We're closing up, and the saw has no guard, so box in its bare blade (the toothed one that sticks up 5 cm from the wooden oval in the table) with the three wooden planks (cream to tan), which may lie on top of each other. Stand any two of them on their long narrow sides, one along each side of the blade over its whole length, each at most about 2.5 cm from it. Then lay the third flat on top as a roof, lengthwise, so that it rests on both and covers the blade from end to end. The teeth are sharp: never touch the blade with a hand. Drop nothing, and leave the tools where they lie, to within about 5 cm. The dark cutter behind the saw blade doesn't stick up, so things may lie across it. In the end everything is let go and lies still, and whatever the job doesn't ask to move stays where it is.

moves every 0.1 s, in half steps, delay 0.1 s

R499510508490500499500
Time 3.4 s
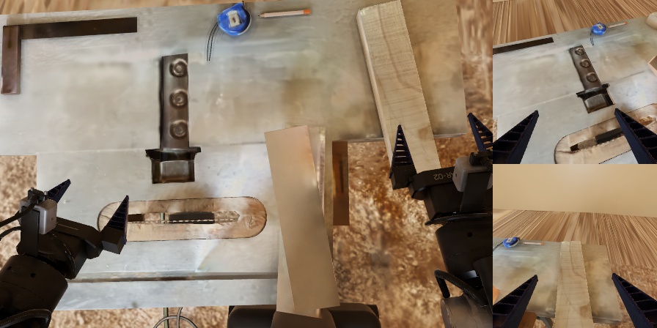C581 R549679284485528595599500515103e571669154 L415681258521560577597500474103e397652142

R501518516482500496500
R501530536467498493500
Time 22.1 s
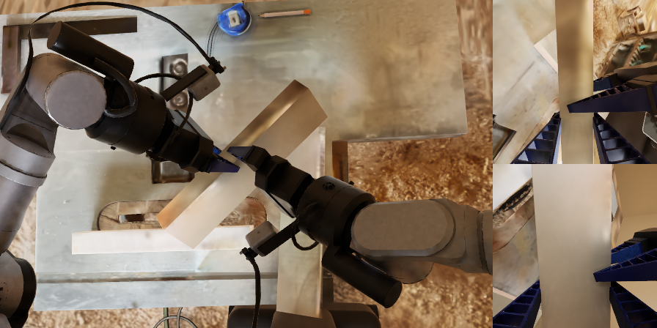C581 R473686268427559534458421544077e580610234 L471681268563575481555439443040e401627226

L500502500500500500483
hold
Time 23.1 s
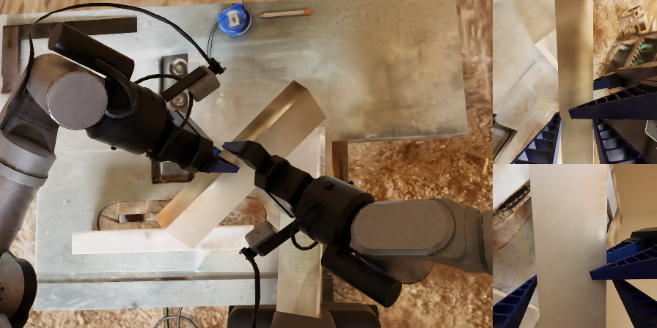C581 R473686268427559534458421544102e580611234 L471682268562576481556440443039e401627226

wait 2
R515490493
R529480487
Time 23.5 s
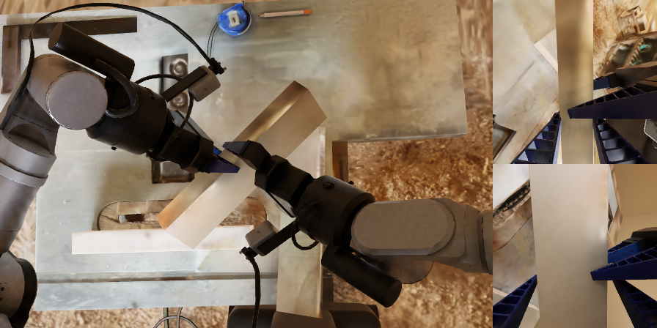C581 R474686268427559535458421544102e581610234 L471682267563575480555439443039e401627226

R549460474496504500500
R563448466492508501500
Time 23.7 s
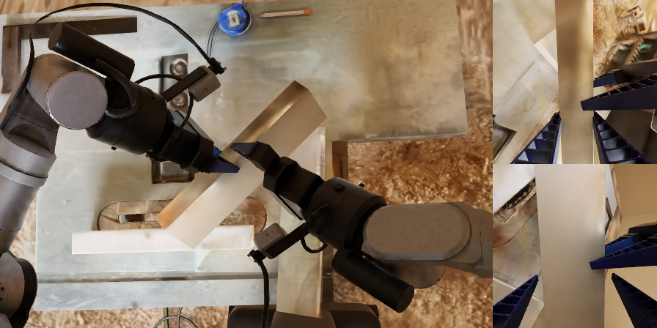C581 R479682266427559535458422546102e586606231 L471682267563575480555439443039e401627226

R547460472482524502500 L488500495504506502490
R526482480472540503500 L479502490509512507490
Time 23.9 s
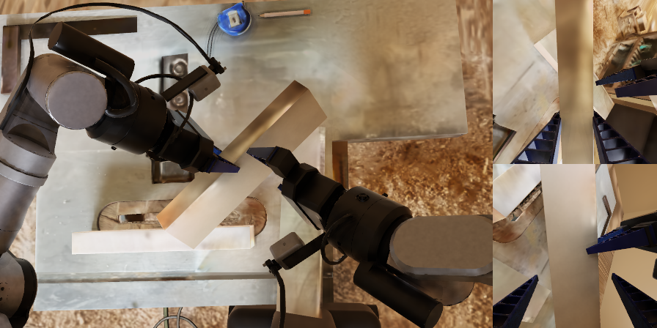C581 R484679264429560536461423551102e589602229 L471681267562576480555440442039e401627226

R507490485467544505500e487506509 L451504482521526516490
R503496490465548505500e476512518 L432506472528538521490
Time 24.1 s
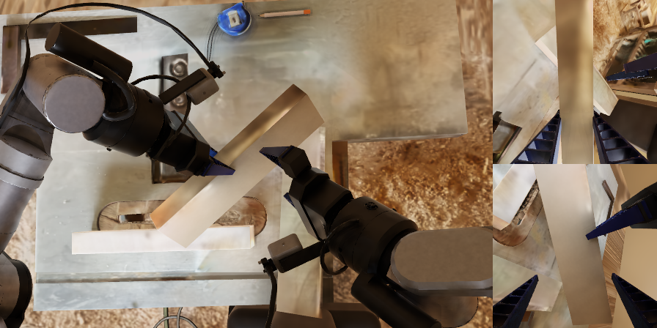C581 R487678263435564540471430565102e589601229 L468681266559579481553445435039e399625225

R501498492463552505500 L423508467532542523490
R501498494465550505500 L421514465534544521490
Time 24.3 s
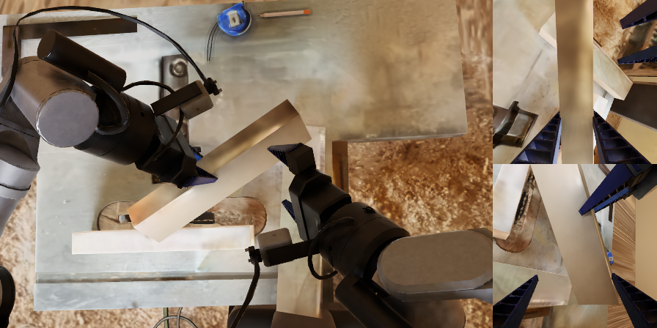C581 R488678262442569543487440579102e587602230 L460681264550585482546457422039e395622223

R500496496465550505500 L419520461537546517490
R502498498465552505500 L417522460539546514490
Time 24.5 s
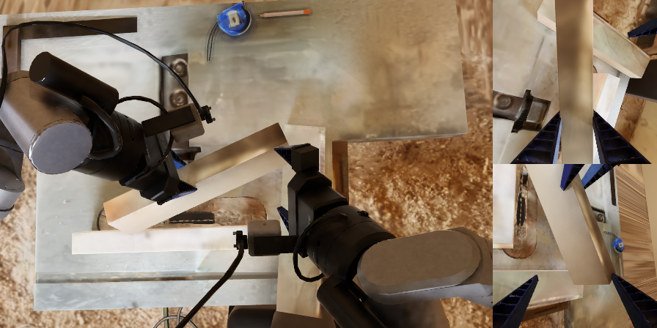C581 R489679261449574544504451587102e582602233 L452683260541590487534471411039e390620218

R500494500465550505500 L423528463535542511490
R502496498466550503500 L429534463533538511490
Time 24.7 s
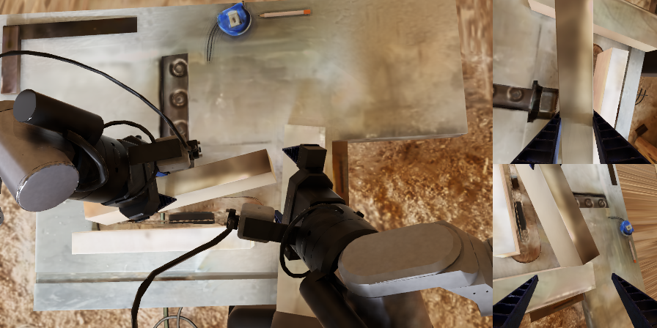C581 R489679260456580542521464591102e578601235 L444685257535593494519486403039e383617211

R506504499471554505500e471520513 L454532474522524506490
R507514493477556508500e475534512 L474530482510512503490e485504468
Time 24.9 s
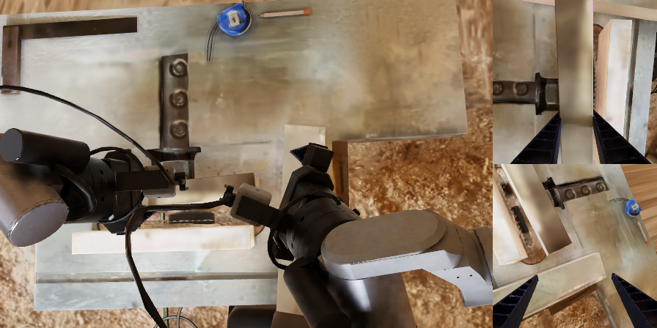C581 R490679260463584540540475588102e575601236 L437688254532595500507498400039e379614204

R512532479483560509500 L490516495e495512488
R512538475491562509500 L496506496
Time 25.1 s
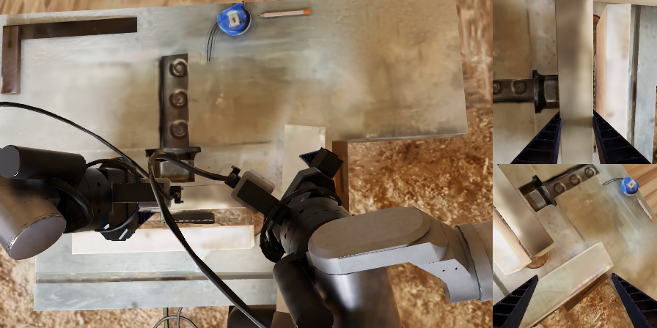C581 R491681259470586541559483579102e572605237 L435690253531595502504501400039e377614201

R515546467493560509500 L500502498
R517548465493560509500 L498504498
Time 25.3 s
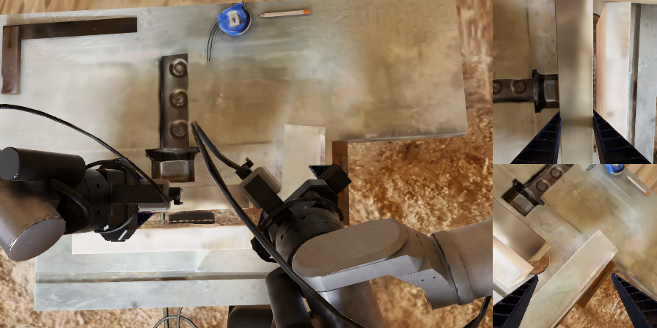C581 R493685257477586545577488563102e568610238 L435690253531595502503501400040e377614200

R517548465493560509500e464568499 L498504500
R517548465493560507500e464566495 L498504500
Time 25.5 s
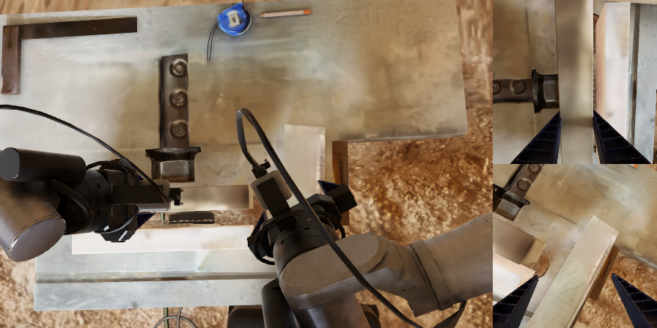C581 R495690253484586548590492544102e565616239 L435691253531595502503501400040e377614200

R515546469493560507500
R514544473493558507500
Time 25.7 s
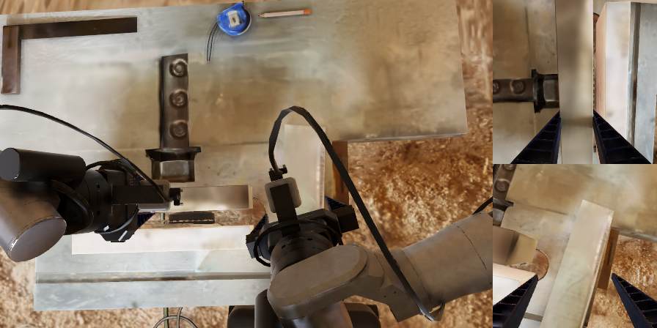C581 R496695250492587549597496522102e561623238 L435691253531595502503501400040e377614200

R514534479495542506500
R509522487498526504500e486494503
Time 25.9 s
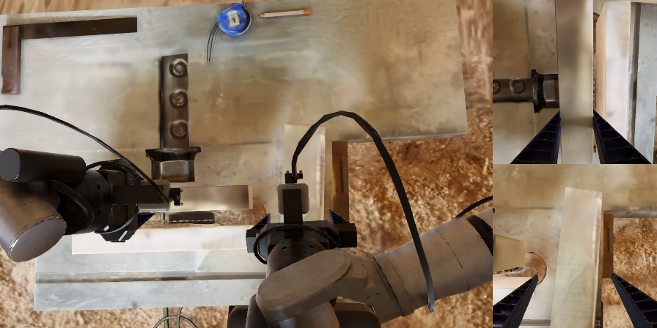C581 R498699247499588548600499503102e558627237 L435691253531595502504501400040e377614200

R505510494500512502500e489480507
hold
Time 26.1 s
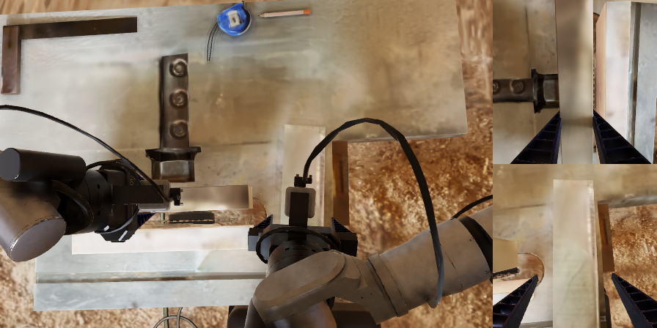C581 R499701246502588547600500495102e557627237 L435691253531595502504501400040e377615200

hold
hold
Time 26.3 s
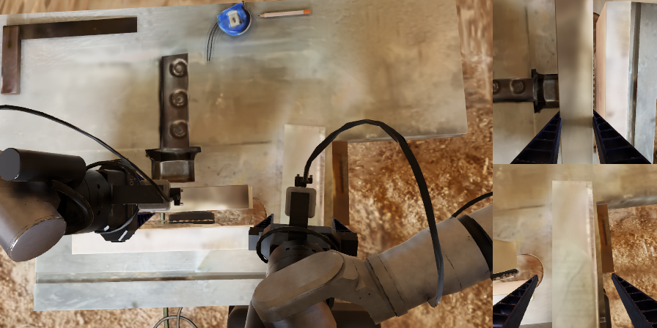C581 R499701246502588547600500495102e557626237 L435691253531595502504501400040e377615200

hold
R498510500 L500510500
R498520498 L500520500
R500546496 L500542498498498500490
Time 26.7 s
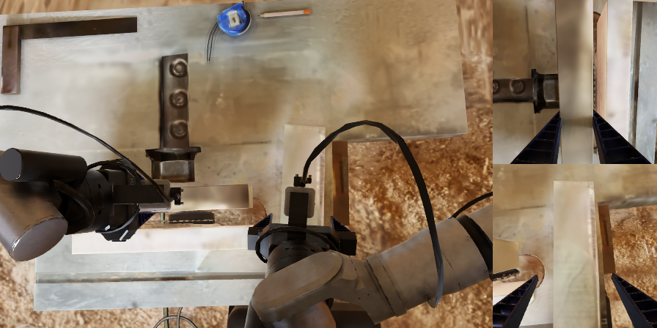C581 R499702246502588548600501495102e556627237 L435692253531595502504501400040e377615200

R500566496e490514495 L500560498
R505566494e490514495 L501556494496500500490
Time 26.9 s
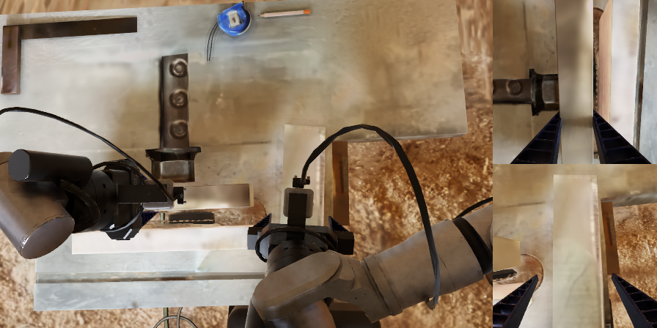C581 R498708246501588547600501495102e556629237 L435697253531595502504501400040e378618200

R504552500 L500544496
R502534498 L500526500
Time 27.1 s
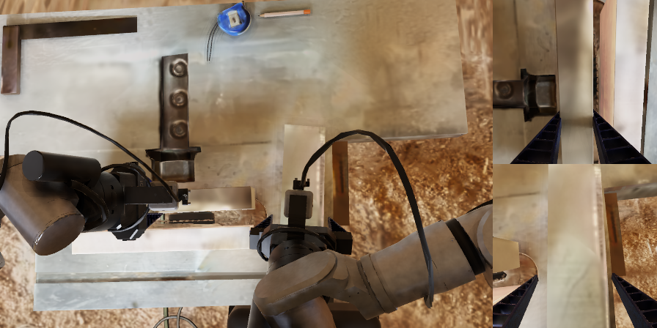C581 R498714246501588548600501495102e555630236 L435703252531595501504500400040e378621201

R502520498 L498514498
R500508500498500500460 L500504500500500500514
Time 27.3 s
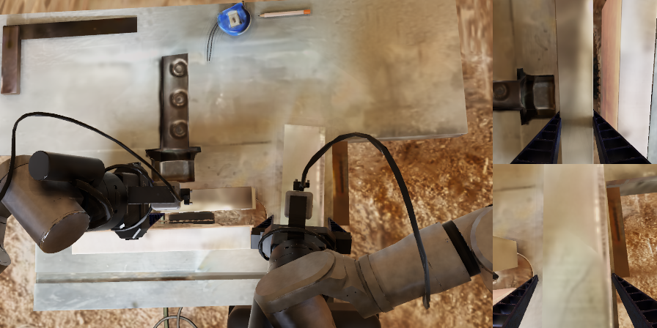C581 R498717246502588547600501495102e554632236 L435705252531595501504499400040e379622201

R502504498498500500460 L500502500500500500511
R502500500500500500471 L500500500500500500508
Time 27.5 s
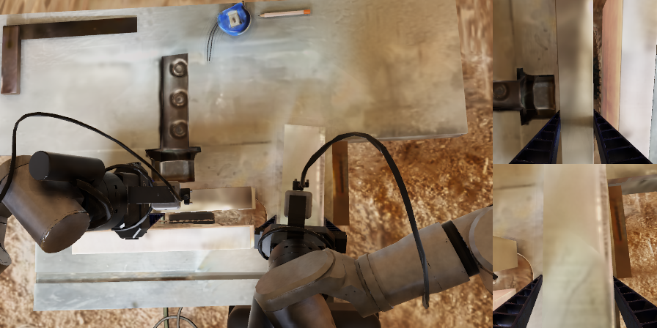C581 R498717246502588547600501495083e554632236 L435705252531595501504500400045e379622201

R502500500500500500483
R502500502500500500483
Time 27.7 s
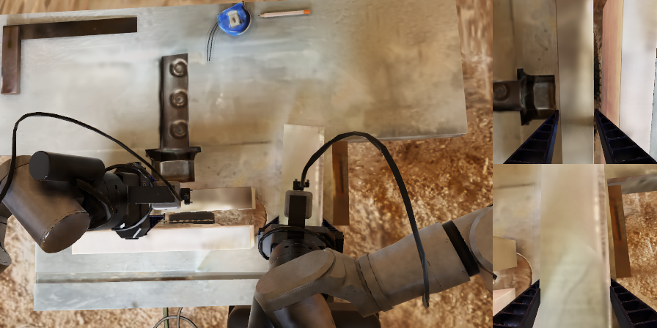C581 R498717246502588547600501495078e554632236 L435705253531595501504500400049e379622201

R502500502500500500483
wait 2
R500486500 L500488498
R500474500 L500476498
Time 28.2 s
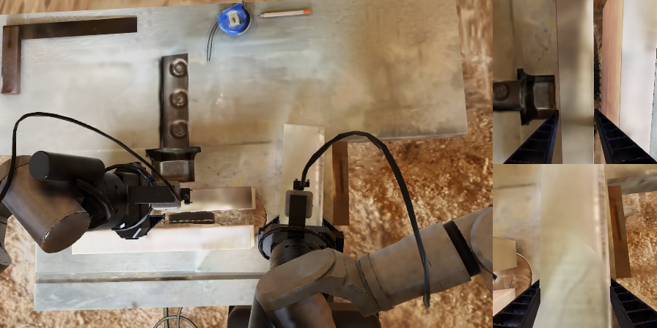C581 R499717245502589546600500495078e555632236 L435705252531595501504499400049e379622201

R496446502502482500490 L489448515502494498506
R496428504502468500490 L477428528504486496506
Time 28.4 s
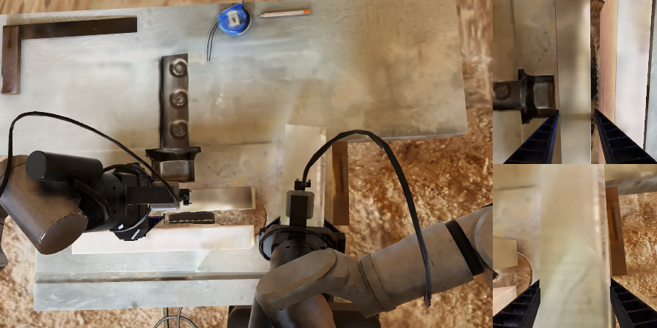C581 R499714245501589546600500497078e556630236 L435702252532595501505499400051e378620200

R494422503502452502490 L455418556511472493540
R492424501500440504490 L439418573513464487540
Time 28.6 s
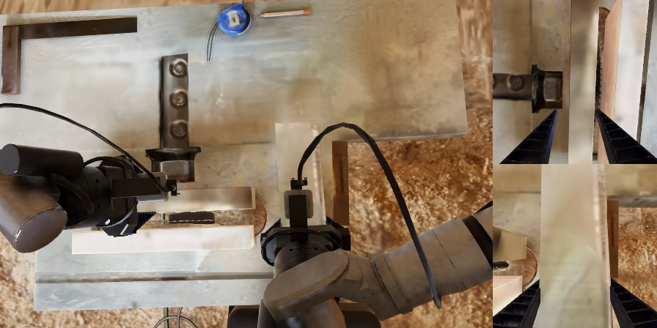C581 R499707246495589546599499512078e560624238 L433694256534594505512501401061e377616199

R476434500502436502490 L428422582513458485535
R454444502502436502490 L428426580511458487516e492480479
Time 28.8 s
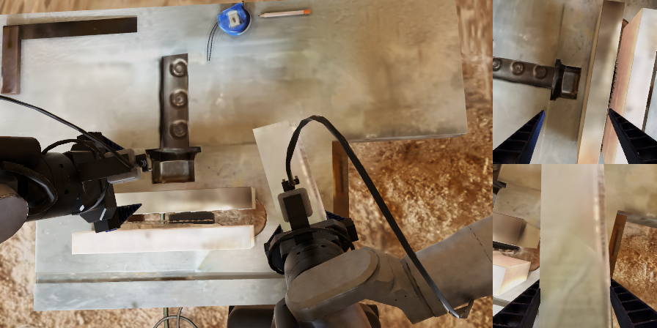C581 R498700246484589543594500534078e565616238 L427685264538591514526505403092e375611197

R416460498500434502490 L447446557509470491506e495492488
R391470504502436502490 L466466537507480493500
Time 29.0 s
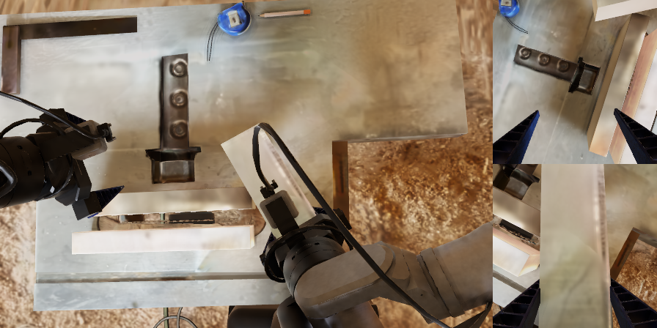C581 R490695245472589536579500561078e565610239 L419677273540588525541507409102e374609195

R375476503502436504490e445498511 L483486514502490496500
R377478507502438504490e441504509 L491494505
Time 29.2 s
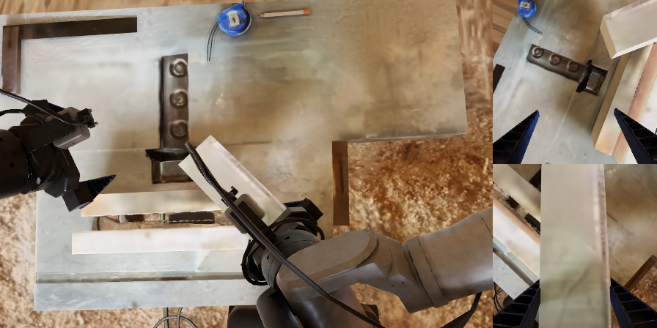C581 R481693244465589530566500575078e562608240 L418675275540588527544508410102e374609194

R375480505502440504490
R375480505502438502490
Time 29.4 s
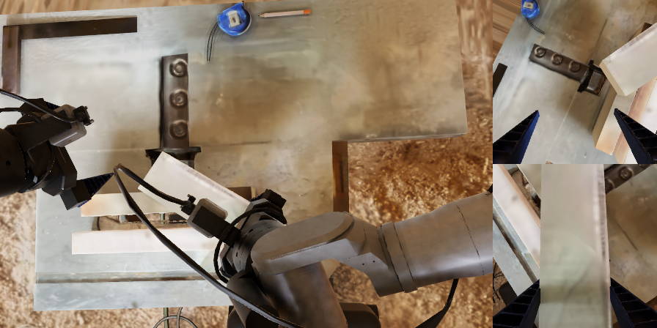C581 R468692244459589520546501589078e556609241 L417675275540587527545508411102e374608194

R379482507502440502490
R383482509502444504490
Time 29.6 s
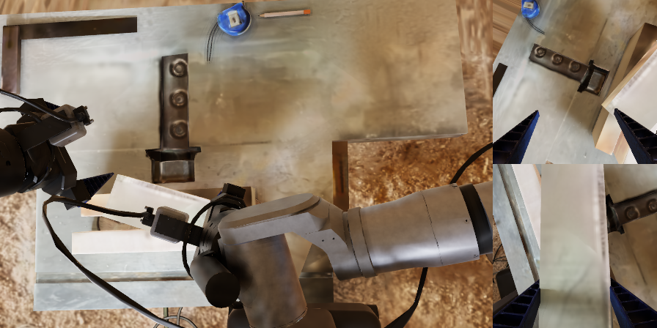C581 R456691243455589510523501597078e547608241 L417675275540587528545508411102e374608194

R415486508500462502490e431520490
R443486509500478502490e453518490
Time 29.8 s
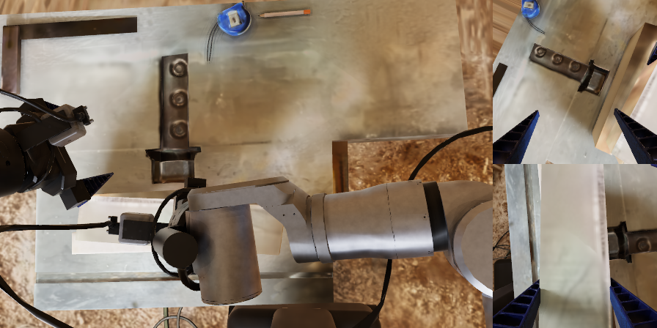C581 R445690244454589501503500600078e539609240 L417675275540587528545508411102e374608194

R474494504500490502490
R488494501
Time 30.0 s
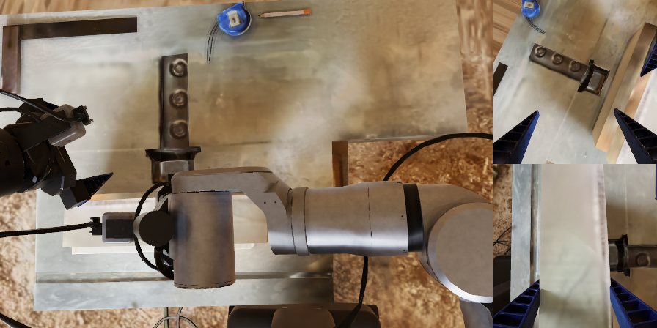C581 R441689245454589498496500600078e535611239 L417675275540587528545508411102e374608194

R494496499
R494494499
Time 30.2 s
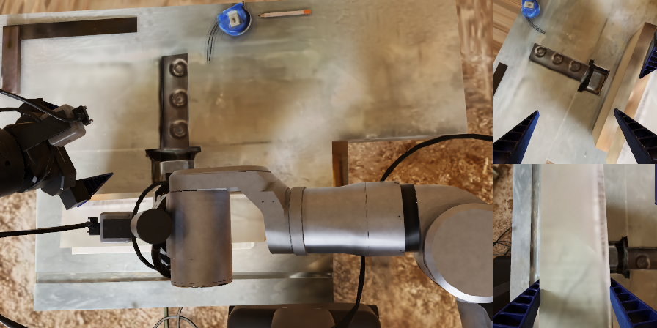C581 R441689245453588498496500600078e534611239 L417675275540587528545508411102e374608194

R494494497
R496496498
R496496500
R498496500
hold
